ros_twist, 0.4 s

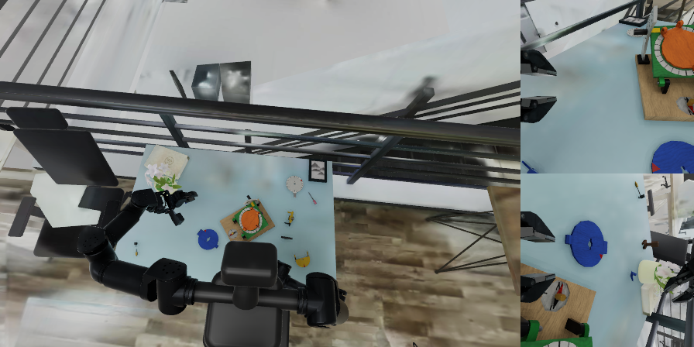R 172 107 70, 44 75 -50, 87 -50 3, 40. L 414 336 169, 41 -57 -71, -41 58 -70, 26. Camera 72 -22 1427, 37 1 -93, 8 -100 2

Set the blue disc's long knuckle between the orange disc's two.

right_twist: {linear: {x: -0.013, y: 0.110, z: -0.063}, angular: {x: 0.01, y: 0.04, z: -0.09}}
right_gripper: {position: 0.041}
left_twist: {linear: {x: 0.000, y: 0.000, z: 0.000}, angular: {x: 0.00, y: 0.00, z: 0.00}}
left_gripper: {position: 0.028}
